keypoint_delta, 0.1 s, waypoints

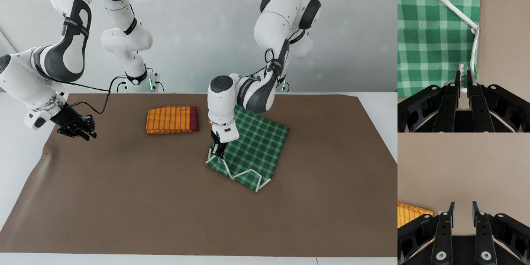R -403 695 484, 30 95 2, -94 30 -15, 28. L 94 795 464, 7 99 -14, -48 -9 -87, 12. Camera 879, 0 81 59, 100 -1 0

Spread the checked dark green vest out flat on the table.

R501499498504500504496502502 L499499502506502508495500489
